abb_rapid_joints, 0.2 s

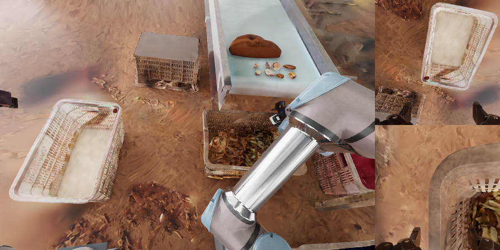R joints 41 -43 101 -168 -74 -129, 617 -670 253, 43 -5 -90, -90 10 -43, 70. L joints 73 -127 111 -102 -82 -16, 373 348 762, 49 0 -87, -3 100 -2, 88. Camera 92 -35 1102, 50 -11 -86, -11 -99 6
T_ROB_R: MoveAbsJ [41.2,-43.0,101.1,-167.8,-73.6,-128.7], vmax, fine, tool0;
T_ROB_R: g_MoveTo 70.2;
T_ROB_L: MoveAbsJ [72.8,-126.6,111.2,-102.1,-81.7,-16.4], vmax, fine, tool0;
T_ROB_L: g_MoveTo 87.6;

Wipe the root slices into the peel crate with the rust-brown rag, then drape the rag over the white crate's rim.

T_ROB_R: MoveAbsJ [38.4,-51.7,108.0,-165.6,-72.5,-131.3], vmax, fine, tool0;
T_ROB_R: g_MoveTo 63.6;
